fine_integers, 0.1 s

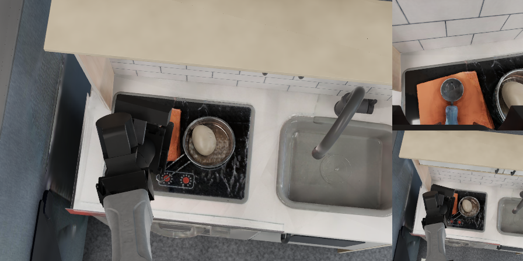R 388 81 32, 63 -14 -76, -16 -99 4, 44. Camera 161 -30 1217, 22 2 -98, 10 -99 0
38764,8129,3248,28561,-2148,10398,4395

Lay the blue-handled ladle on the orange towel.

38758,9007,8404,28345,-2358,11758,7360
